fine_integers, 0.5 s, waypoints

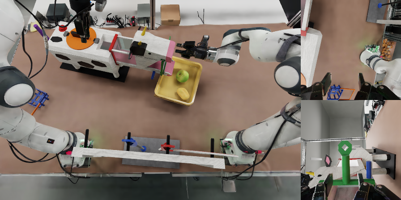R 541 -146 277, 25 97 0, -1 0 -100, 47. L 408 308 519, -40 17 -90, -92 -7 39, 51. Camera -85 10 1040, 35 2 -94, 0 -100 -2
54068,-14639,27683,-15624,2019,-1913,4716,40832,30778,51862,21008,-20252,-6295,5066

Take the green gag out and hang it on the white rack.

54342,-14319,27383,-15603,2045,-1949,4660,35223,24801,51613,22514,-18478,-8413,5079
